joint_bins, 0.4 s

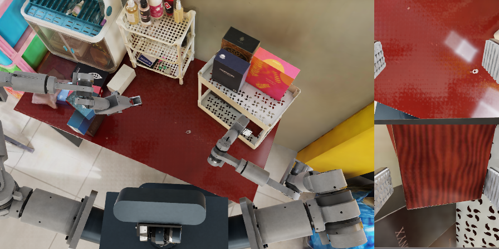R joints -80 98 44 -99 146 -98 6, 434 -290 91, 59 -39 -71, -54 46 -70, 79. L joints 11 54 -9 -112 119 -63 66, 416 198 220, 34 -24 -91, 24 -91 33, 81. Camera -40 -48 1334, 33 1 -94, 4 -100 0

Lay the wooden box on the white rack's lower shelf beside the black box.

129 139 105 126 110 104 134 254 128 128 128 128 128 128 128 255
